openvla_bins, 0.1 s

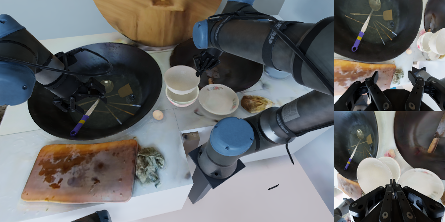R 139 -163 788, -32 62 71, 91 -1 42, 4. L -246 -13 618, 31 48 82, 91 -41 -11, 88. Camera 716, 0 -58 -81

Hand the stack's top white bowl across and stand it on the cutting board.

111 138 119 128 128 128 0 128 128 128 128 128 128 255
